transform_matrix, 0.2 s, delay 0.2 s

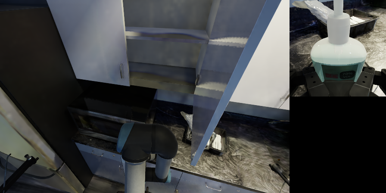R 430 -49 115, 51 -75 -42, -82 -57 0, 65. Camera -80 84 992, 78 5 -62, 6 -100 0
matrix: 0.242 -0.824 0.512 0.430 -0.349 -0.566 -0.747 -0.049 0.905 0.002 -0.425 0.115; gripper: 0.065

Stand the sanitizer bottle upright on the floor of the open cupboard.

matrix: 0.247 -0.814 0.526 0.442 -0.336 -0.581 -0.742 -0.043 0.909 0.007 -0.417 0.144; gripper: 0.025
